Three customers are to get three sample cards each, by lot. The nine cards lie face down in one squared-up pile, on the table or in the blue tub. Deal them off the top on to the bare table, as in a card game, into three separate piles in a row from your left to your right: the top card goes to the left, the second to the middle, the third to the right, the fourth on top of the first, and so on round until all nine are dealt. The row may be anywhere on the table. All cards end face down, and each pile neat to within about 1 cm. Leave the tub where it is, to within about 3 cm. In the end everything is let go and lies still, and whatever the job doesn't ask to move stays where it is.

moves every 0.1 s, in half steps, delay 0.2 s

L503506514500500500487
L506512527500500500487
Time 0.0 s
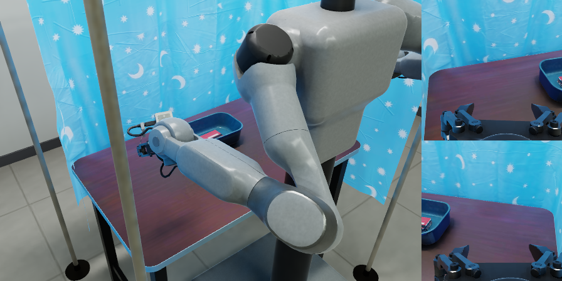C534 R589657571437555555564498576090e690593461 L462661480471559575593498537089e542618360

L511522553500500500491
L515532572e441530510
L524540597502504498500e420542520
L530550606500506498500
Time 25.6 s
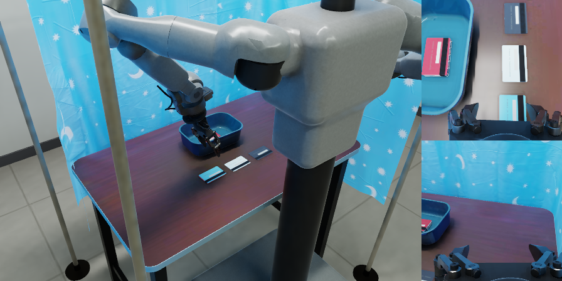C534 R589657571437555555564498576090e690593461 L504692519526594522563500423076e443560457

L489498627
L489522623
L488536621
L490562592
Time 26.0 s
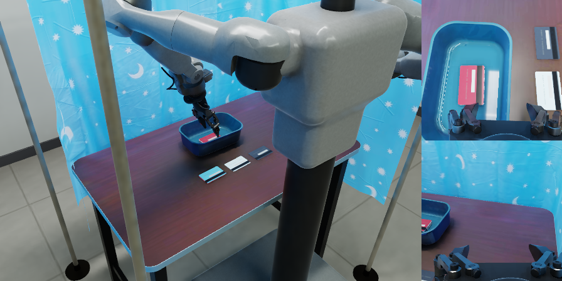C534 R589657571437555555564498576090e690593461 L502692544526594522563501422076e449562473

L491580567
L494576532
L495558513
L495534505
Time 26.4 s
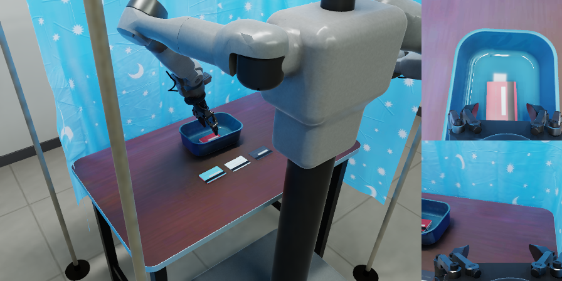C534 R589657571437555555564498576090e690593461 L502704557526594523563501423076e455571484

L498518500
L500506500e497512495
Le497510495
hold
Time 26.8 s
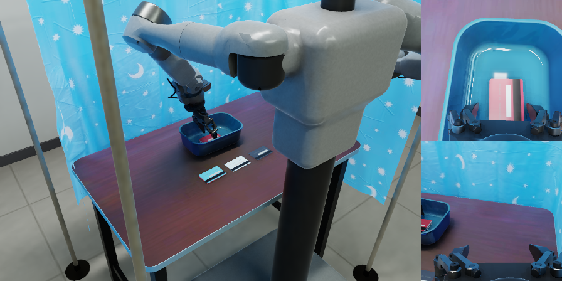C534 R589657571437555555564498576090e690593461 L501710558526594523563502423076e457576487

hold
hold
hold
L500500502500500500470
L500500500500500500470
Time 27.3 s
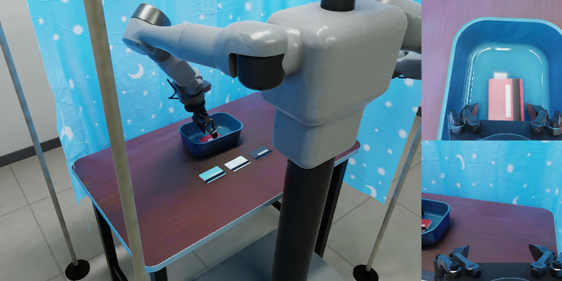C534 R589657571437555555564498576090e690593461 L501710558526594523563501423076e456577486

L500500500500500500479
L502500500500500500494
L502500500500500500494
L500500500500500500494
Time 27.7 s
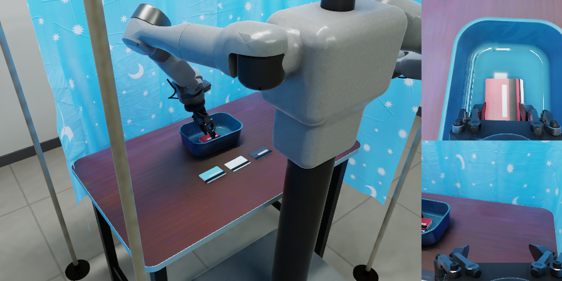C534 R589657571437555555564498576090e690593461 L501710559526594523564501423053e456577486

L500488498500500500504
L502474498
L509440492
L517416484
L540414455
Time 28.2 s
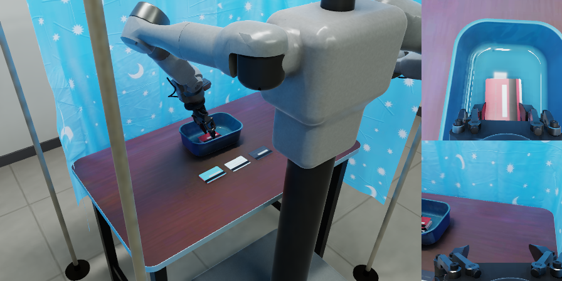C534 R589657571437555555564498576090e690593461 L501707557525594522564501423053e455575485

L560424426
L579456400
L586482392
L584520391
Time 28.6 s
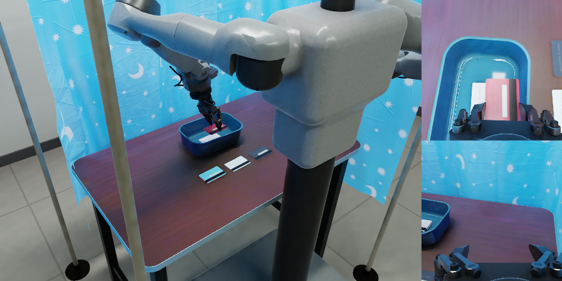C534 R589657571437555555564498576090e690593461 L508692547524594523565502424053e450565477

L579546398e498528502
L559576418e511542524
L539594443
L516584470
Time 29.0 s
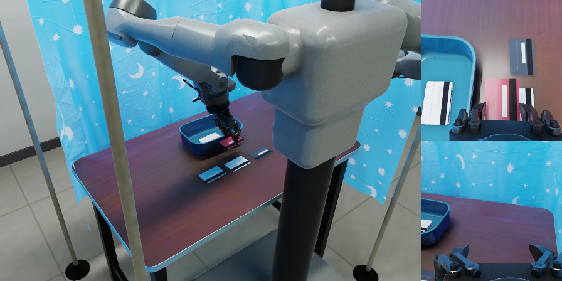C534 R589657571437555555564498576090e690593461 L525699527526594524564502423053e448570474

L503564487
L498538502e515510525
L498522500e515496525
L495508503
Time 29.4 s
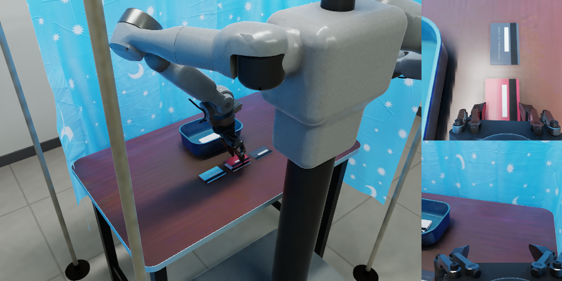C534 R589657571437555555564498576090e690593461 L527712522526594523564501423053e450577477

L493502504
L497500505
L497500505
L496498503
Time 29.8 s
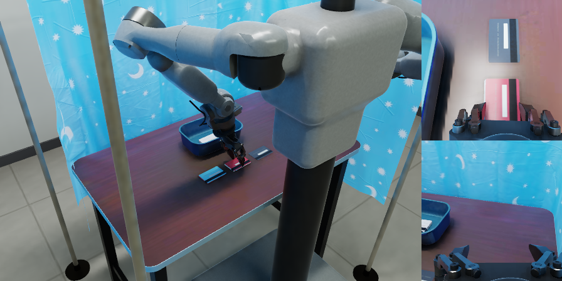C534 R589657571437555555564498576090e690593461 L527714522526594522564501423053e452577480

L496498503
hold
hold
hold
L500500500500500500524
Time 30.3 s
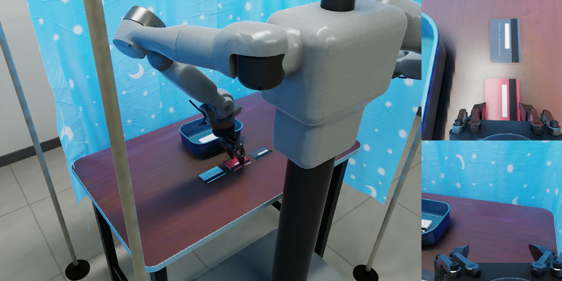C534 R589657571437555555564498576090e690593461 L527713523526594523564501423053e452577480

L500500500500500500524
L500486500500500500517
L500474502500500500505e504468507
L495442507e500442500
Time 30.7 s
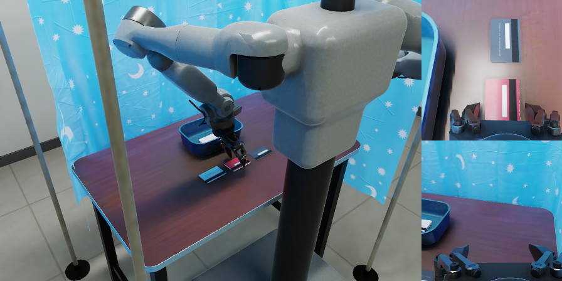C534 R589657571437555555564498576090e690593461 L527713523526594523564501423075e452574480

L491416514
L472404541
L456406564
L433438593
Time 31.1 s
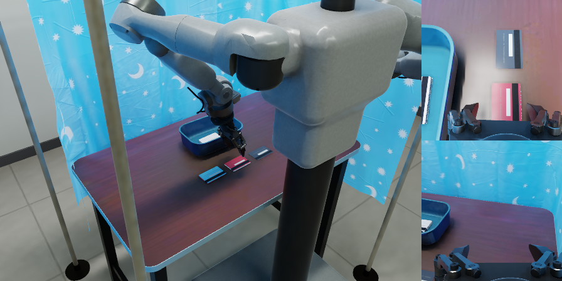C534 R589657571437555555564498576090e690593461 L525698526526594522563500423076e452564479

L421468610e518470519
L417508613
L415534612
L433572579
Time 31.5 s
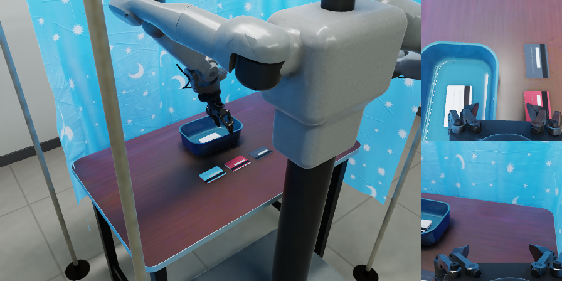C534 R589657571437555555564498576090e690593461 L513690543527594522563500422076e453557480

L451592557e510592529
L474586524e502588512
L490566512
L499536506
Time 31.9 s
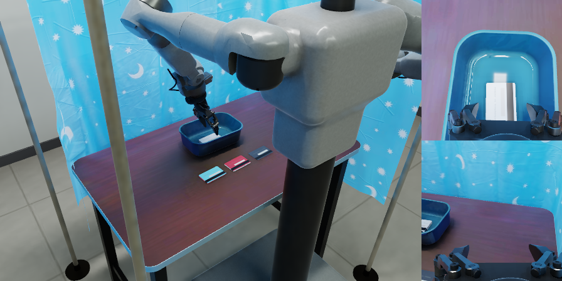C534 R589657571437555555564498576090e690593461 L502704557525594523563502422076e457567487

L500520502
L500508500
L502504498e494512493
Le494510493
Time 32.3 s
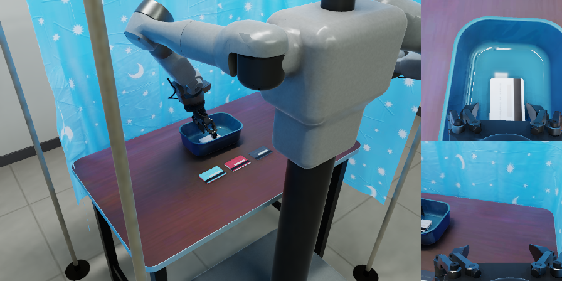C534 R589657571437555555564498576090e690593461 L501710559525594523564502423076e458575488

hold
hold
hold
hold
